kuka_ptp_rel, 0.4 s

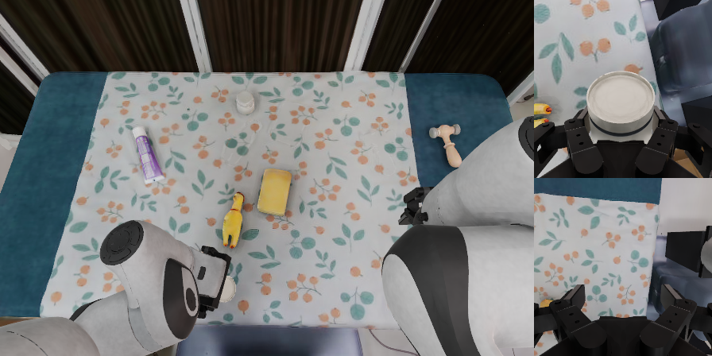R joints 1 -40 0 -154 1 113 45, 330 -242 305, -2 0 -100, -100 -2 2, 85. L joints -32 -4 9 -165 -42 156 76, 306 102 71, -9 -26 -96, -97 26 2, 63. Camera 211 -16 867, 41 0 -91, -3 -100 -1

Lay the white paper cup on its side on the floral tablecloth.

L: PTP_REL {A1 11.48, A2 2.87, A3 -13.38, A4 0.91, A5 41.15, A6 1.35, A7 -40.60}
L: GRIP(62.7)
